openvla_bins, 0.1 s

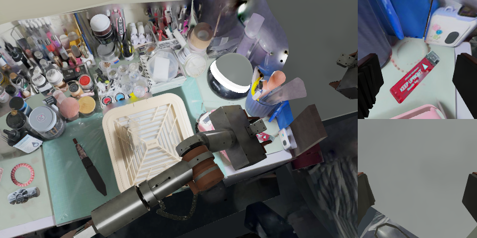R 421 -119 992, -12 0 99, 52 -85 6, 72. L 205 33 988, 65 -7 76, 40 88 -26, 59. Camera 1021, 0 -29 -96

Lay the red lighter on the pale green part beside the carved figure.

128 128 128 128 128 128 254 130 129 133 129 132 131 206
